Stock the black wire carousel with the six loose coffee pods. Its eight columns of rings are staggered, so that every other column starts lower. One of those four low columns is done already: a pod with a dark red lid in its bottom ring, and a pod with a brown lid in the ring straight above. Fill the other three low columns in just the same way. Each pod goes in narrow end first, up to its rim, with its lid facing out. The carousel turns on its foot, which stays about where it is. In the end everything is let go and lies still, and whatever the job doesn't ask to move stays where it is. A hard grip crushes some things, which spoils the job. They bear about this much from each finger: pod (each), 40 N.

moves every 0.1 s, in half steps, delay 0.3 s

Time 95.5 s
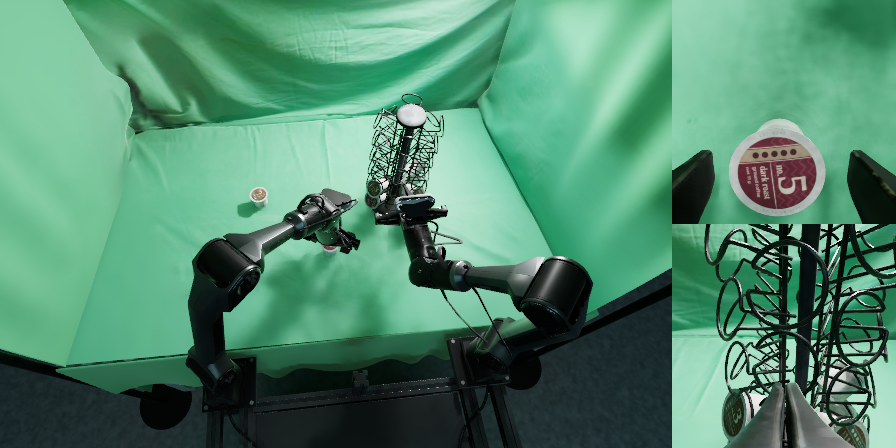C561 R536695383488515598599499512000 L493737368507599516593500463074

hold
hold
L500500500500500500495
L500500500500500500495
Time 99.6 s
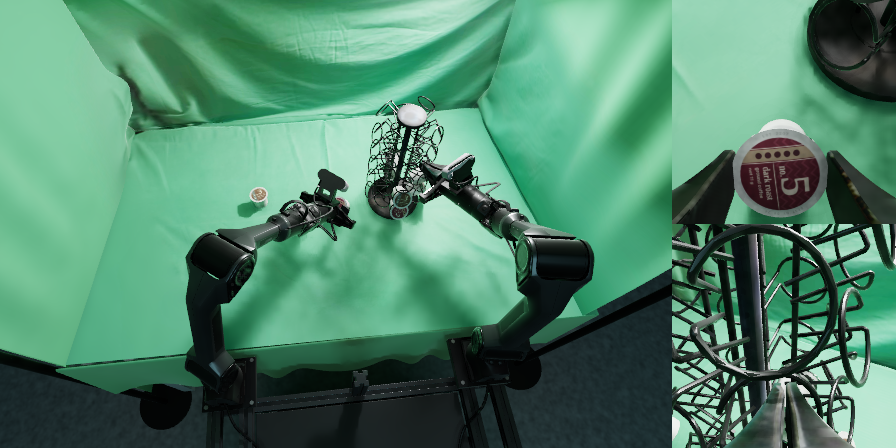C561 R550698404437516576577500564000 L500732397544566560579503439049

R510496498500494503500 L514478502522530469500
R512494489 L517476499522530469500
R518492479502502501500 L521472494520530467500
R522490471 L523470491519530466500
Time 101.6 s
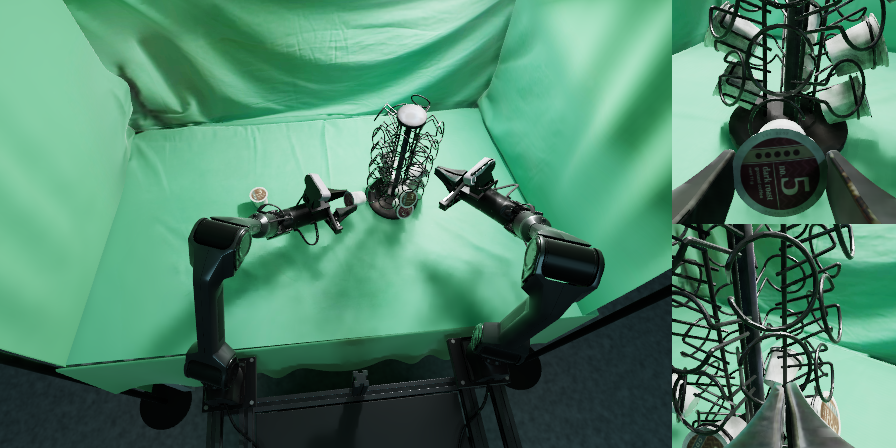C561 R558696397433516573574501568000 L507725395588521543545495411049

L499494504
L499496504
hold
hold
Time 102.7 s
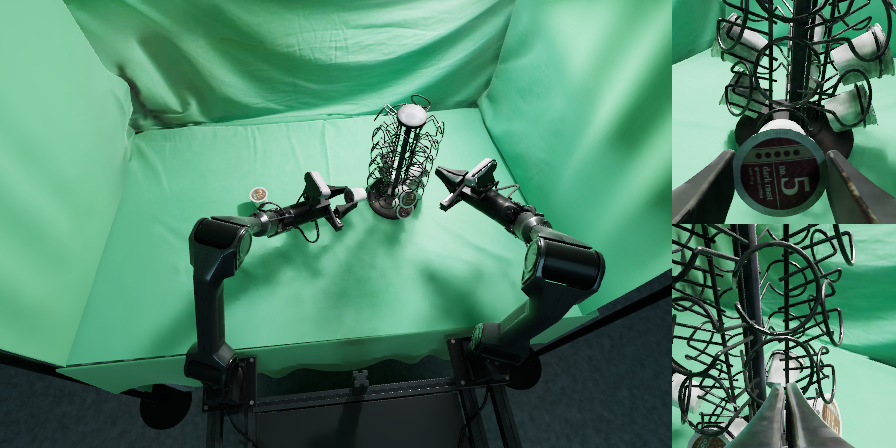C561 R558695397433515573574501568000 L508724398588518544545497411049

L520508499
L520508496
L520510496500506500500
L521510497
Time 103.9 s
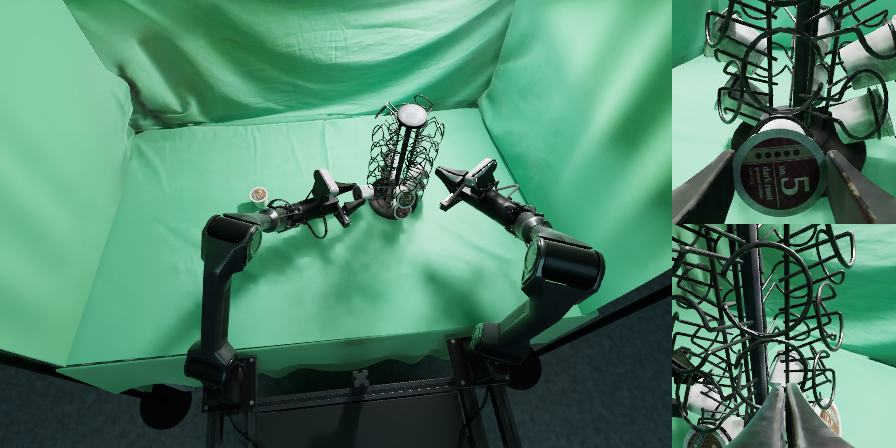C561 R558695397433515573574501568000 L513727401589516542543498410049

L511504491
L509504492
L505504494
L503502497
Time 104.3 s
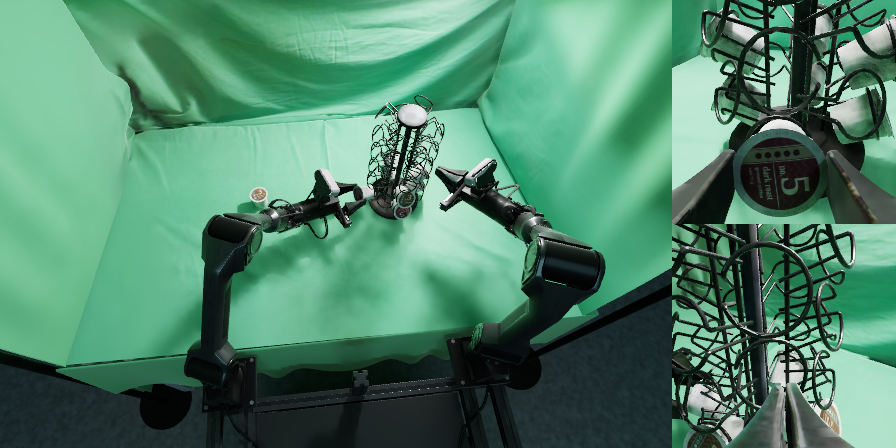C561 R558695397433515573574501568000 L514727401590517541542498409049

hold
hold
hold
hold
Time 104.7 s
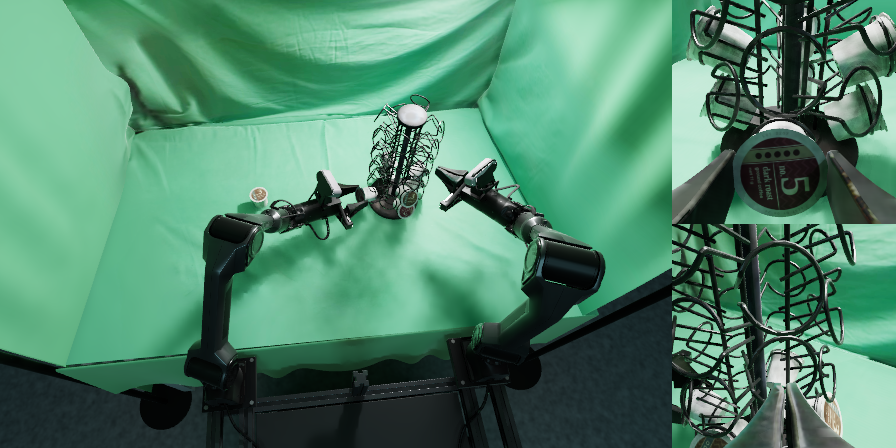C561 R558695397433515573574501568000 L515728400590517540541498409049

L508506507503502500500
L515508507
L518508510
L515504505503502500500
L513504506
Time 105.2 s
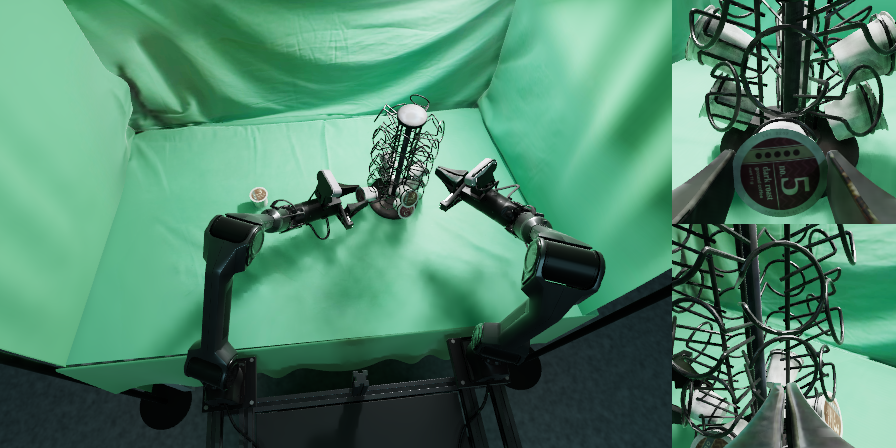C561 R558695397433515573574501568000 L516728401590516540541498409049

L512506508503502500500
L515506507
L515506507504502498500
L510504504
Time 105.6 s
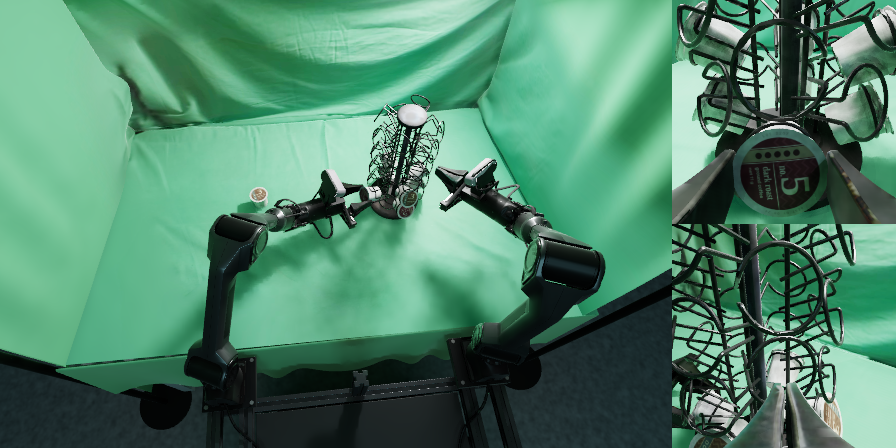C561 R558695397433515573574501568000 L518729402591516539539499408049

L506502502
hold
hold
L500496500
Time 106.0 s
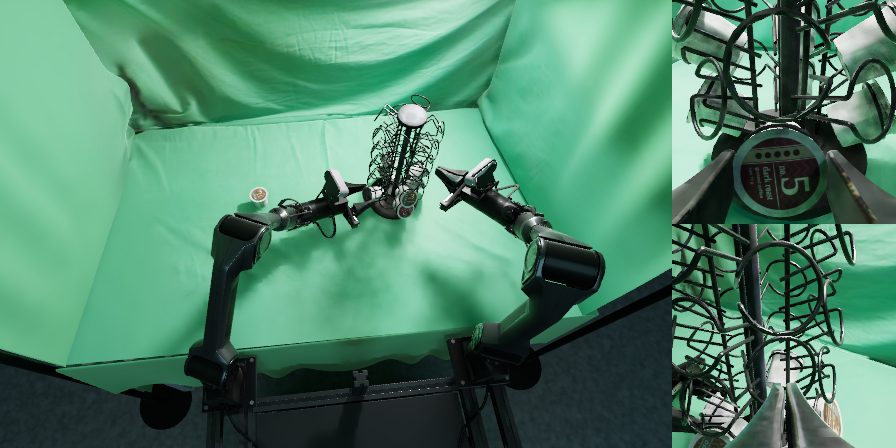C561 R558695397433515573574501568000 L520731402591515538539500408049

hold
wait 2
L500498500500500500526
L500498500500500500526
L500498500500500500514
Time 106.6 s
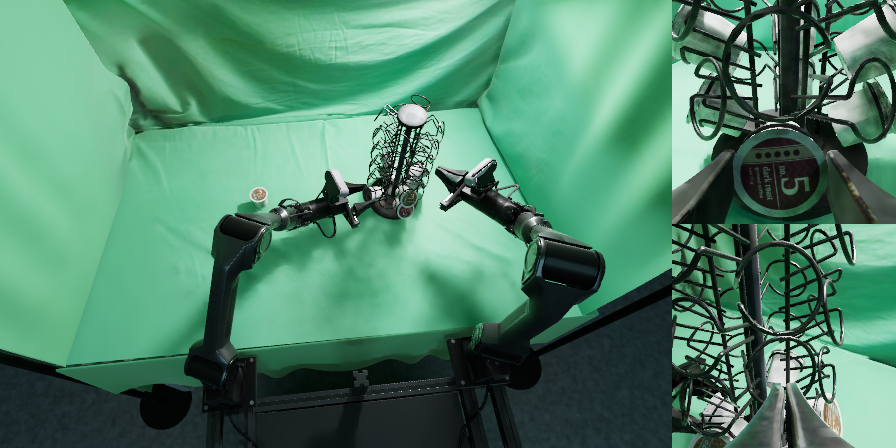C561 R558695397433515573574501568000 L520730402591515538538500408049

hold
hold
hold
hold
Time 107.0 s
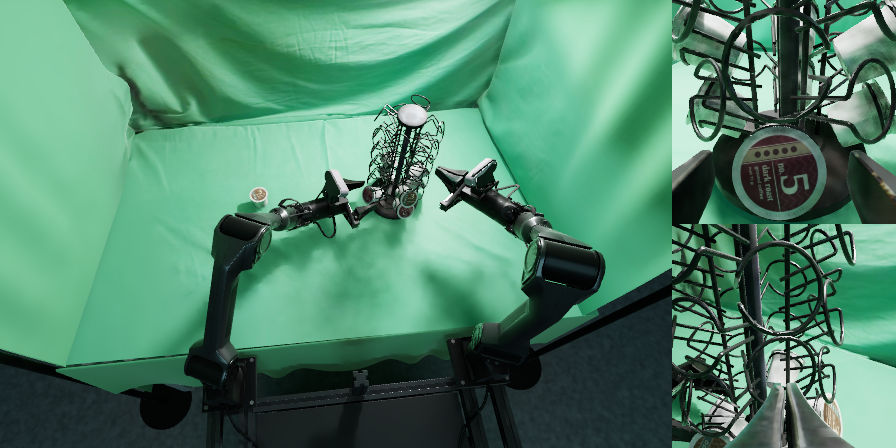C561 R558695397433515573574501568000 L520730402591515538538500408074

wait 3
L478492495496496502500
L456486486493492502500
L431484488491482508500
L416486493487474512500
L416496515485464521500
L421506530485460527500
L430516538484458528500
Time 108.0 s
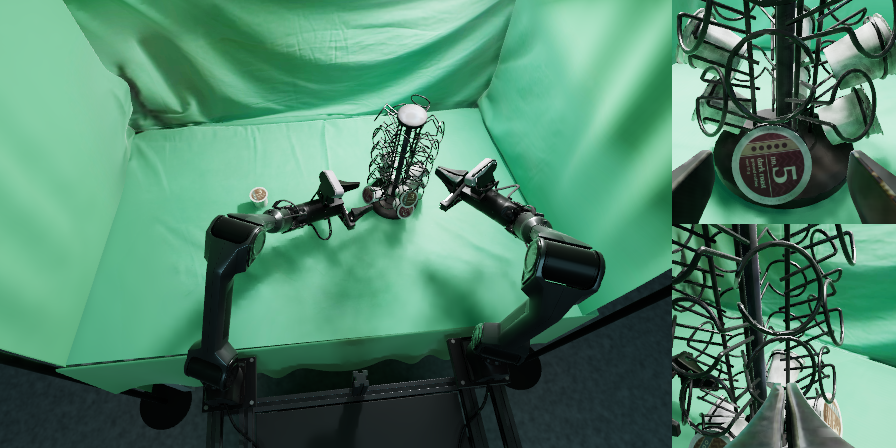C561 R558695397433515573574501568000 L513726399589518542543498410074

L436520535484460528500
L437522530482460527500
L440522527482462527500
L439520522479464527500
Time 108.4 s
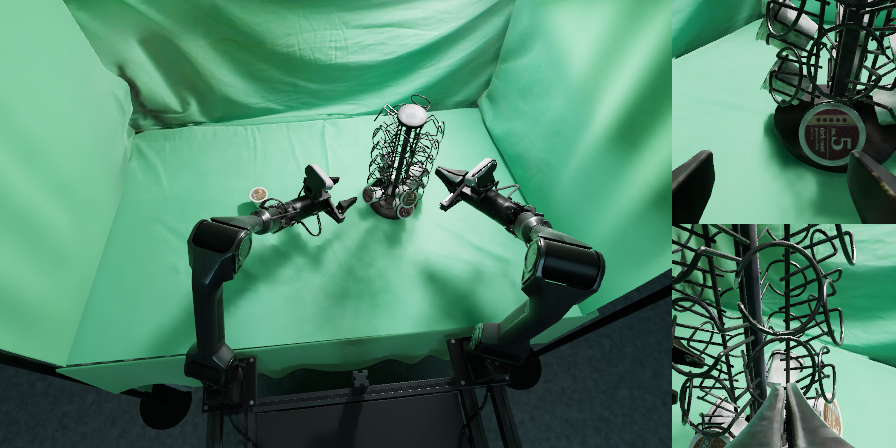C561 R558695397433515573574501568000 L502726405574533559562500422074

L438518520479464527500
L433512519478464526500
L433506519479464524500
L430502514478464523500
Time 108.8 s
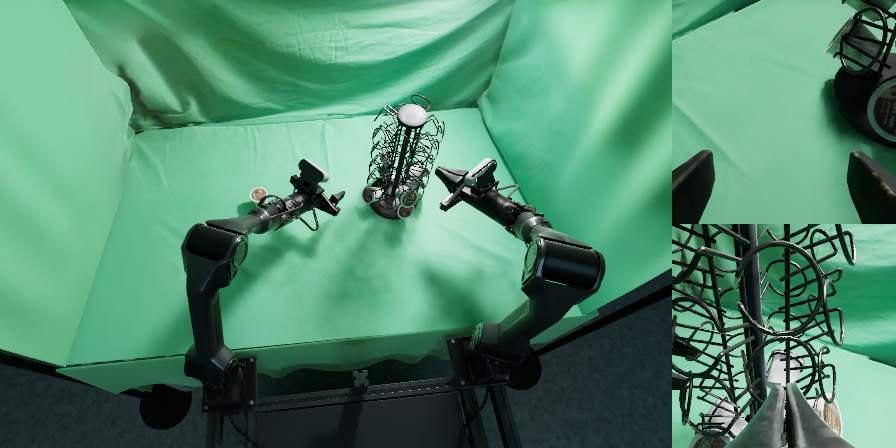C561 R558695397433515573574501568000 L492729409554550568577503436074

L428502510476466522500
L428502504472468521500
L426500500470468519500
L423500494467470517500
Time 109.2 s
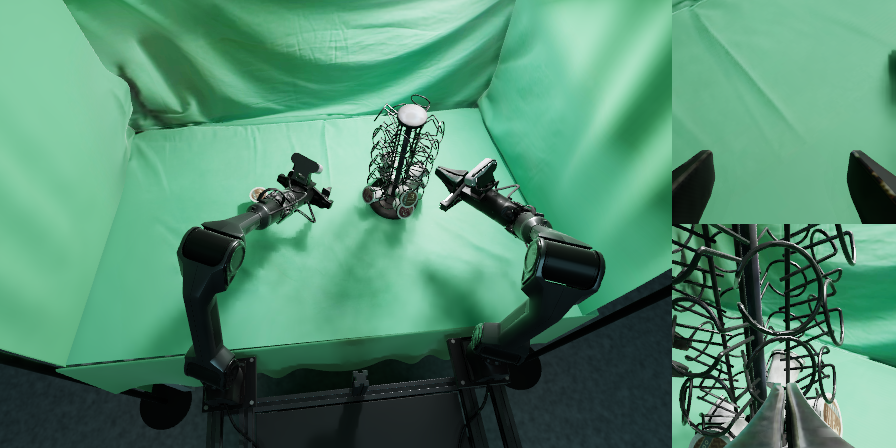C561 R558695397433515573574501568000 L482729412533564570587507451074

L416500491464470514500
L411498487463472513500
L409498483460472510500
L412498477459474507500
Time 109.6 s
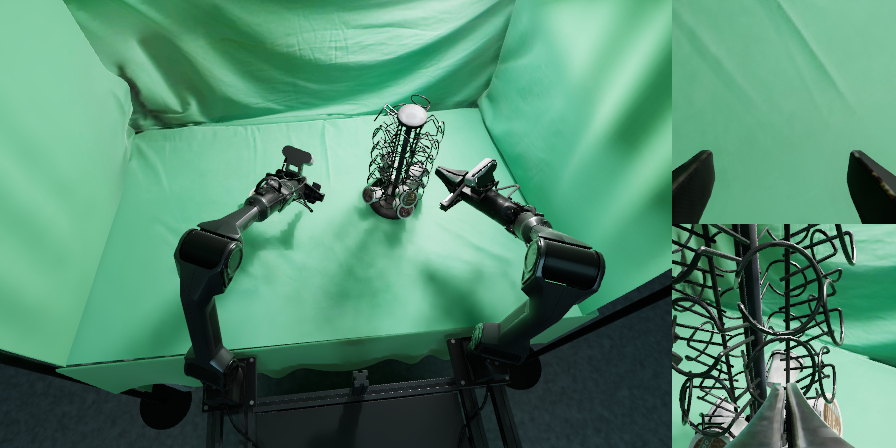C561 R558695397433515573574501568000 L472728411516577562593509465074

L413498472459476504500
L418504469459478502500
L430506468463482500500
L443510472466486500500
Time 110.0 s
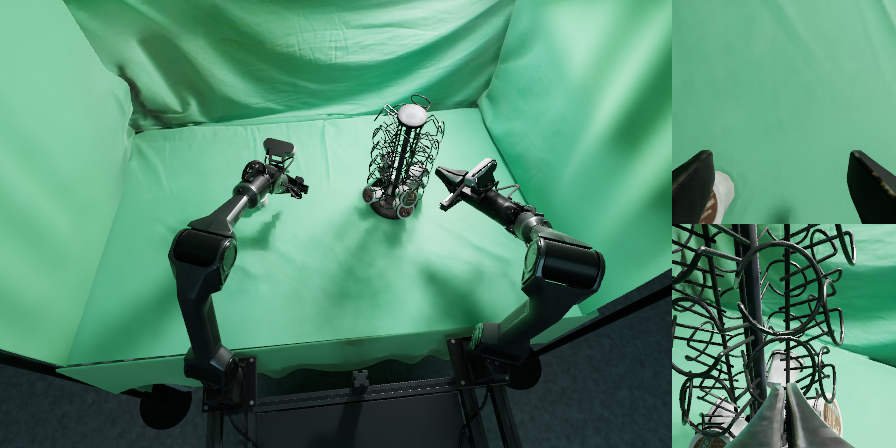C561 R558695397433515573574501568000 L458726409504588546597507478074

L463512479476492500500
L469512481480494499500
L470510482483494498500
L469508484483494498500
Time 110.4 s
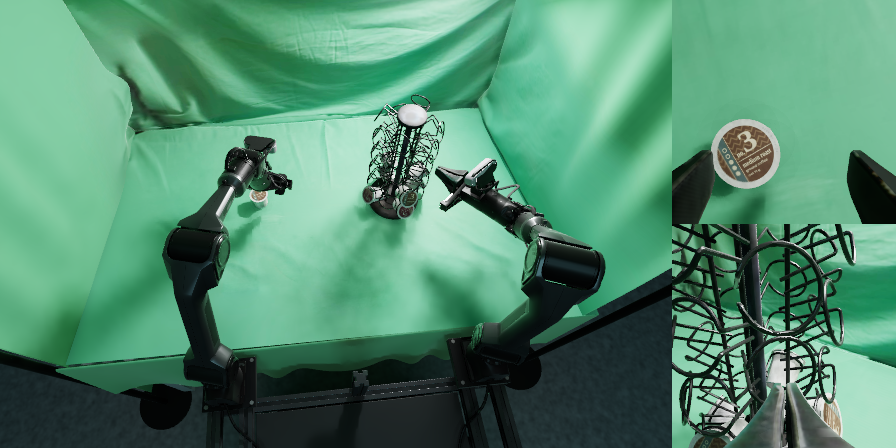C561 R558695397433515573574501568000 L449726405501595532599503486074

L471508485484494500500
L472508486484494500500
L475510486484494500500
L475510486486494498500
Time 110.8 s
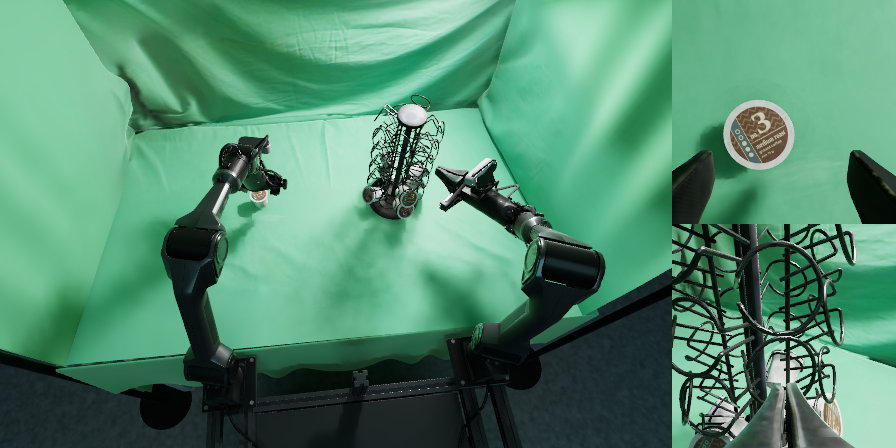C561 R558695397433515573574501568000 L446725404502597526599501488074

L478508486487496500500
L482508490490496499500
L487508491492498501500
L491510492494498500500
